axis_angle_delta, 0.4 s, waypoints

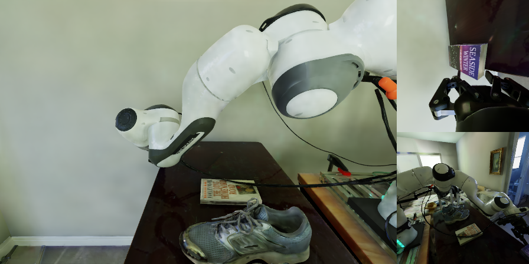R 698 -374 27, -5 -78 -62, 2 62 -78, 76. Camera 483 389 384, 6 -94 -33, -100 -7 1

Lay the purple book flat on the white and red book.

position: 0.1 -1.6 -1.7; rotation: -0.04 -0.73 0.68 1.5; gripper: 7.7
